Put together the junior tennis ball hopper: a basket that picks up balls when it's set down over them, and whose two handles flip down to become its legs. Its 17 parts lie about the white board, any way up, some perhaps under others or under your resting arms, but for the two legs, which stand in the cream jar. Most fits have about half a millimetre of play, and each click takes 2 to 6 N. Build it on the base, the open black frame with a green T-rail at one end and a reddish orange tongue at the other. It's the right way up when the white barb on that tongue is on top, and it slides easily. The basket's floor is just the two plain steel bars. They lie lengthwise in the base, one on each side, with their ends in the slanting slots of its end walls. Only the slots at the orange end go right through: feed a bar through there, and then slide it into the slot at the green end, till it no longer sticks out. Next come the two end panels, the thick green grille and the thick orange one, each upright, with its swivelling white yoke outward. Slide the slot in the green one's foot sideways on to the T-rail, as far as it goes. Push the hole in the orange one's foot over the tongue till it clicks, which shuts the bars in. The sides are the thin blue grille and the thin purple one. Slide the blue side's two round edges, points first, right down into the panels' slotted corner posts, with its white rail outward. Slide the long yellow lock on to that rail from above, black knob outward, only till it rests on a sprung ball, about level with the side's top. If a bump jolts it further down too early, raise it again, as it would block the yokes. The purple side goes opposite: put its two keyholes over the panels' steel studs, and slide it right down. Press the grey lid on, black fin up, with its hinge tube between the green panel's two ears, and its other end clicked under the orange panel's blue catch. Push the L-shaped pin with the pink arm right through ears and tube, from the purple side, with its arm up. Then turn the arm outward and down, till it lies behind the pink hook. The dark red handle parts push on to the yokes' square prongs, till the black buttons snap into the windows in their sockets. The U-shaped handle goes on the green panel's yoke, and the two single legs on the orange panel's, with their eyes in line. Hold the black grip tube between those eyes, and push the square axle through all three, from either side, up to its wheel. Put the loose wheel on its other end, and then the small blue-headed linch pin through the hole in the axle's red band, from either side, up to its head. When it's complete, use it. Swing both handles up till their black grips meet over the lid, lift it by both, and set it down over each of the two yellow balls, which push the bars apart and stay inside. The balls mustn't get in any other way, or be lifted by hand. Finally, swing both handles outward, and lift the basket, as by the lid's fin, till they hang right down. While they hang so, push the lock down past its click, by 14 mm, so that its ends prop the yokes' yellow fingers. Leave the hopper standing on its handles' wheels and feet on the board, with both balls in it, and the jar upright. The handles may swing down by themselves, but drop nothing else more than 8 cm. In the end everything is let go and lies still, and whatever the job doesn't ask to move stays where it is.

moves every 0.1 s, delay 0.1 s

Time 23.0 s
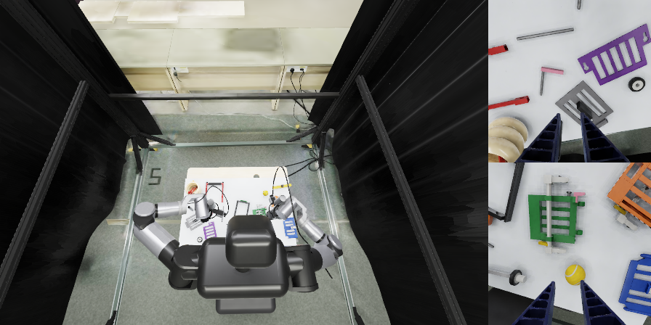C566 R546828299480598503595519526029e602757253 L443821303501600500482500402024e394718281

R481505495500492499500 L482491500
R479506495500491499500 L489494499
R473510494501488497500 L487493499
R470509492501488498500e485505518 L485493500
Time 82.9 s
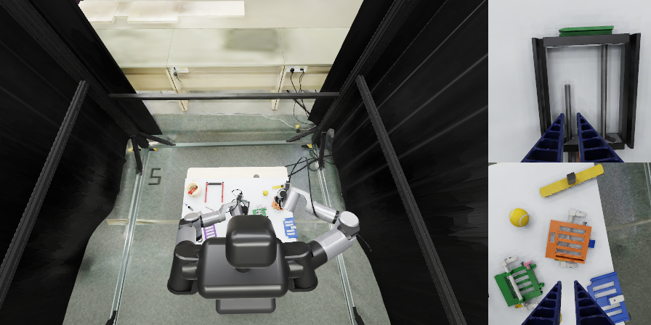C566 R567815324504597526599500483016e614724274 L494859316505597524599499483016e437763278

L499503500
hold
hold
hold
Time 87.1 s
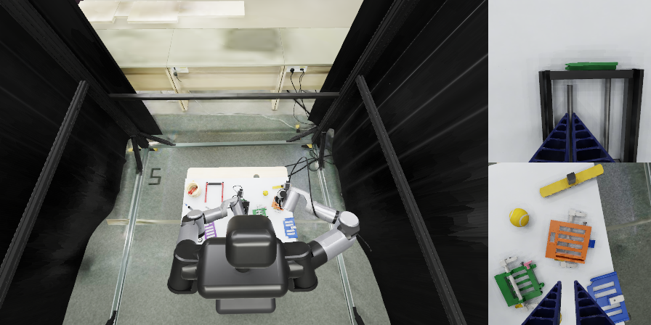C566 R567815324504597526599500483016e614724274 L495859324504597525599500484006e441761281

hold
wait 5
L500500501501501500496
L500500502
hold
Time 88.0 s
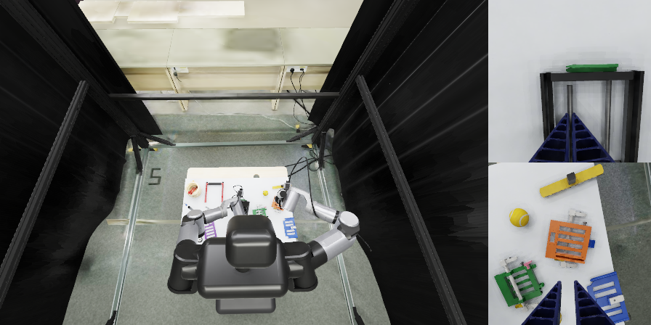C566 R567815324504597526599500483016e614724274 L495859325504596526599500484006e441761281

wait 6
L499500500
hold
hold
hold
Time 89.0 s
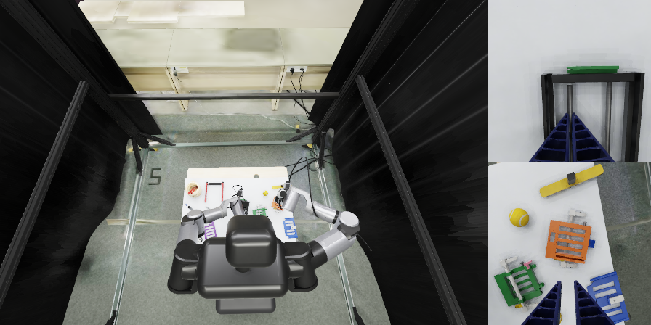C566 R567815324504597526599500483016e614724274 L495859325504596527599500483006e441761281

hold
hold
L501500498
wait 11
L501500500
L501500501
hold
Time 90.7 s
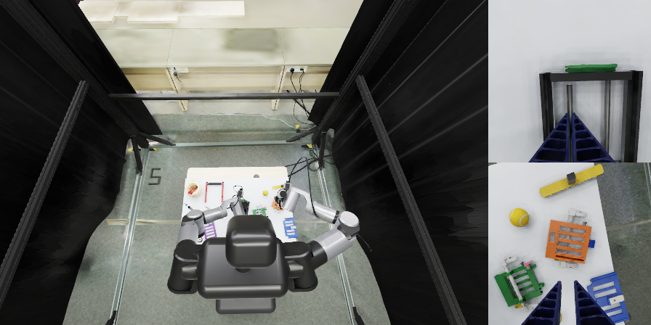C566 R567815324504597526599500483016e614724274 L495859325504596527599500483006e441761281

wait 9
L500500501
L500500502
L500500503
L501500503
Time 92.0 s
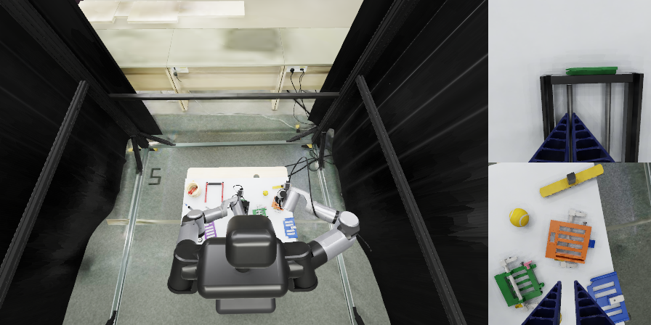C566 R567815324504597526599500483016e614724274 L495859325504596527599500483006e441761282

L501500503
L501500503
L500500503
L500500503
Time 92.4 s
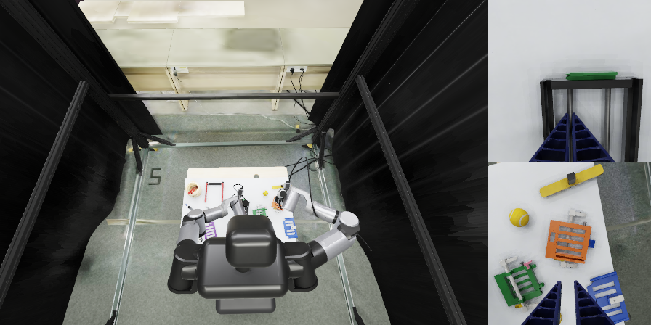C566 R567815324504597526599500483016e614724274 L495859327504596527599500483006e442761282

L500500502
L501500502
L501500503e502495506
L501500503e502495506
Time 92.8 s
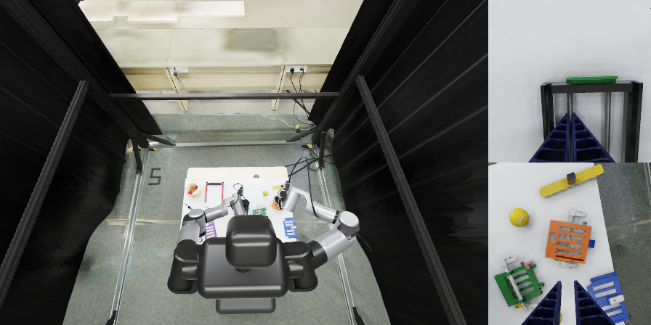C566 R567815324504597526599500483016e614724274 L496859328504596526599500483006e443760282

L498500503
L497501501
L498501500
L498500500
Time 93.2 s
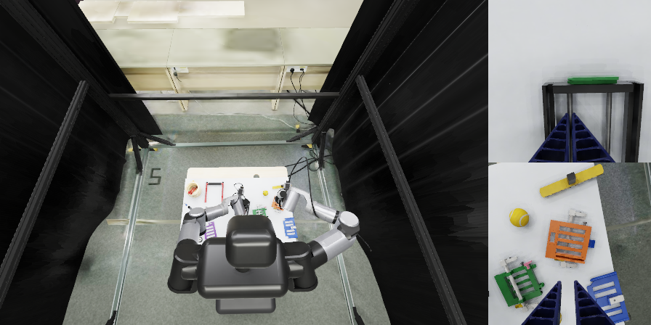C566 R567815324504597526599500483016e614724274 L496859328505596526599500483006e443759284

L498500500
L498500500
L498501500
L498501500
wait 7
L499500500500500500514
L499500500500500500512
L500500500500500500508
L502499499
L502499499
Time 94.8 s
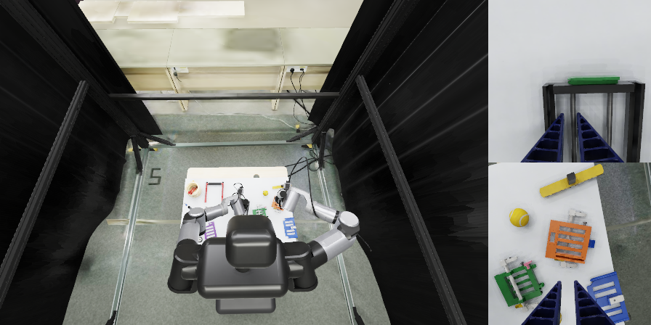C566 R567815324504597526599500483016e614724274 L495859329504596527599500483016e443759284

L502500499
L502500499
L502499499
L502499500
L502499500
L502500500
L502500499
L503499499
L503499499
L503499499
L503499499
L503499499
L502499499
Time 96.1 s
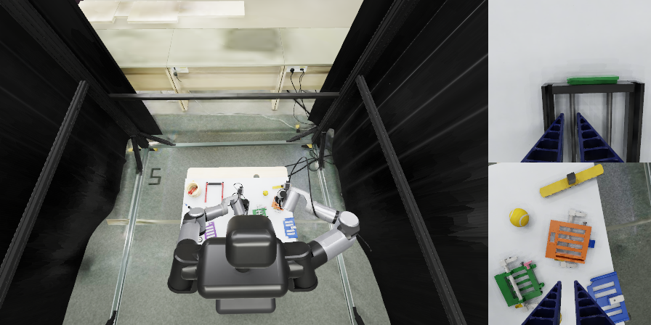C566 R567815324504597526599500483016e614724274 L495859328504596527599500483016e443759284

hold
hold
hold
hold
R493507497500497500522 L499495499
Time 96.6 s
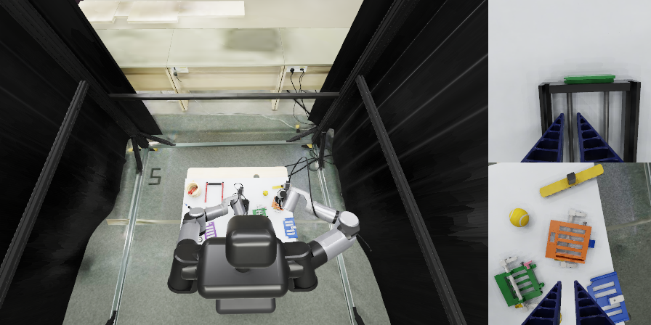C566 R567815324504597526599500483016e614724274 L496859328504596526599500483016e443759284

R485514494500494500522 L499490498
R476520490499493500535 L500486497
R473522489499493500524 L500483497
R473524489499493500513 L500482497
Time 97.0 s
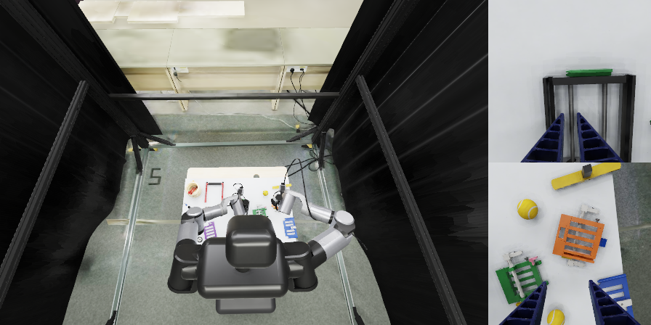C566 R560821322503596527600500491053e611729276 L495855327504596526599500483016e440758284

R485515492499496500500 L501489498
R485515492499497500522 L494489498
R478520492500496500522 L485485498
R472525488499495501513 L481483497
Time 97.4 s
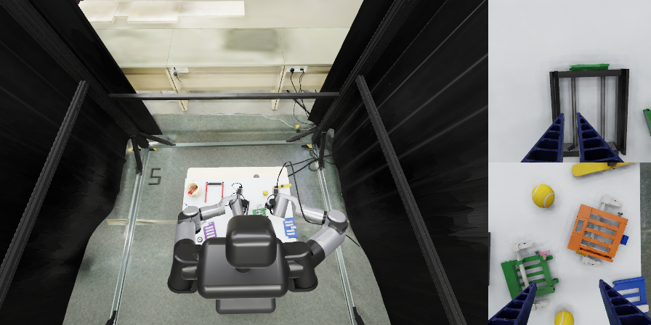C566 R552828319501596527600500498074e606736277 L493849326504596527599501483016e435757285

R484515492499497500500 L490490497
R485515493500496500522 L484490498
R479519493500495500522 L475486497
R473524487499494500512 L468484498
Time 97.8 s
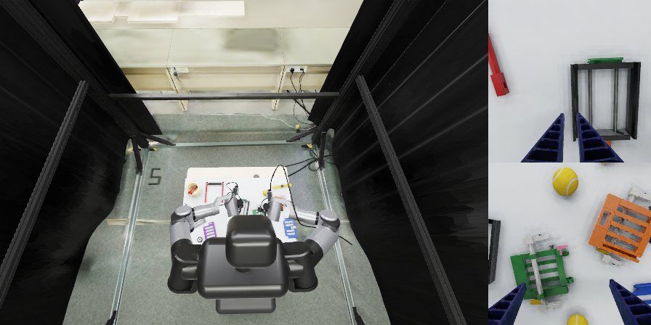C566 R544835316499596526600500505096e601743278 L485844325504596527599500483016e427754285

R483516492500496500500e487517497 L482489497
R487515493499496500500e489515496 L480489497
R485518496500496500500 L474486497
R481520494500495500500 L467484498
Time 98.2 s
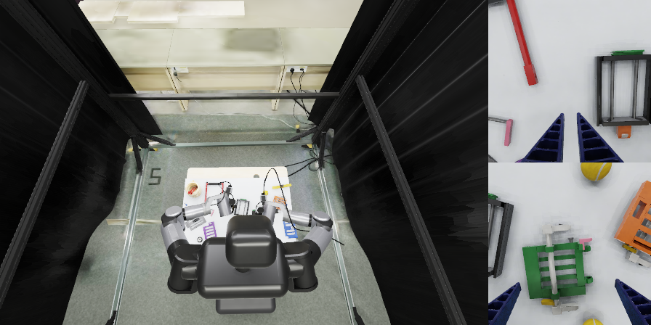C566 R536842312497596526599500511103e595750278 L475838325504596527599500483016e416750283

R489514494499496499500 L481489497e481495491
R496509498 L481489498e482495490
R498508502 L474486498
R497509502500499500500 L468484499
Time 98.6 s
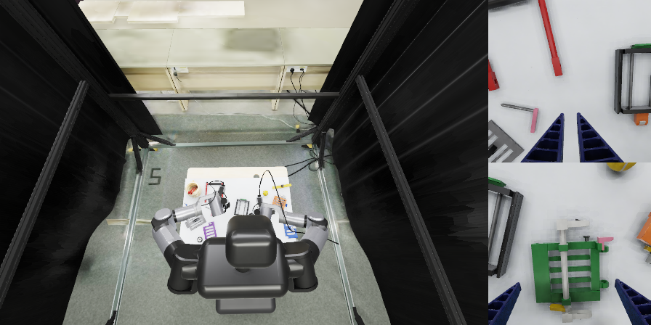C566 R532848311496597525599500515103e591753278 L464832324504596527599500483016e407746280

R498506501 L482489498
R500502500 L481489498
L475486497
L468484499
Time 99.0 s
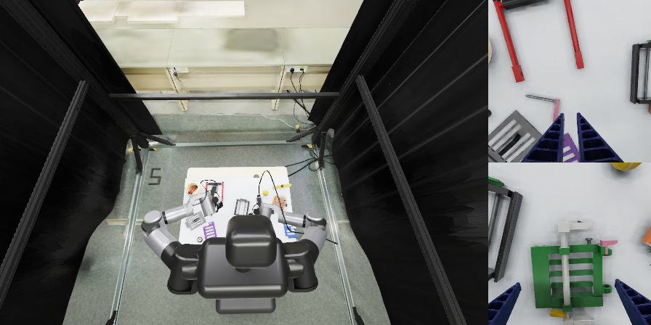C566 R532849311496597525599500516103e590754278 L454827323504596527599500483016e398739276

L481489498
L481489499
L479488498
L477488499e486487486
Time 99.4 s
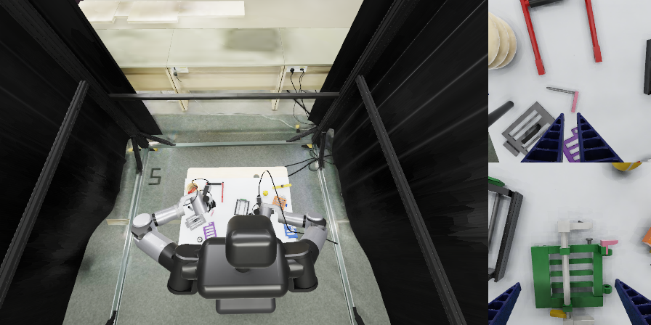C566 R532849311496597525599500516103e590754278 L444821322504596527599500483016e391732271

L483491498e489491488
L486493498
L489494499
L492495499
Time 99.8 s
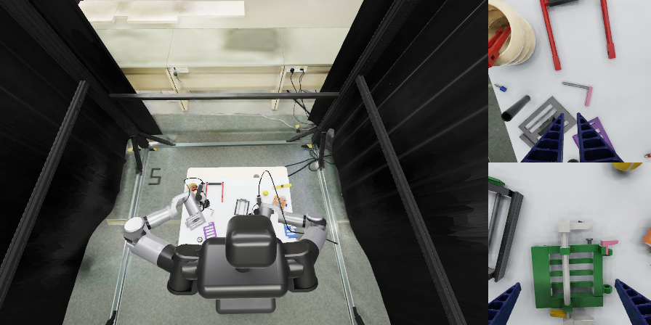C566 R532849311496597525599500516103e590754278 L436818322504596527599501483016e387727267

L493496499
L495497499
L496498499
L496498499
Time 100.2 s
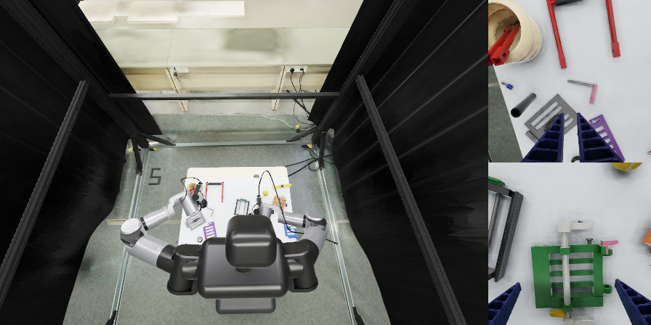C566 R532849311496597525599500516103e590754278 L434816321504596527599501483016e385724265

L495498499
L496498499
L498498499
hold
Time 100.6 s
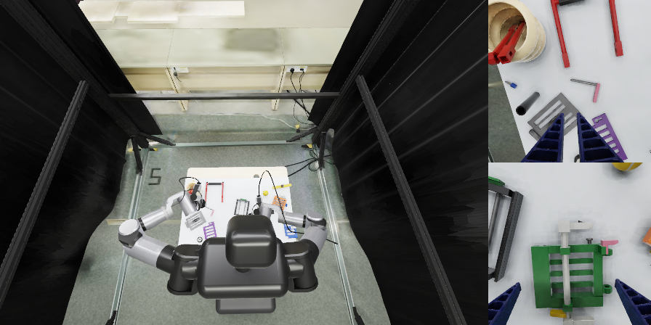C566 R532849311496597525599500516103e590754278 L432815321504596527599501483016e384723265

hold
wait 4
R499503501
R499505501
R501507502
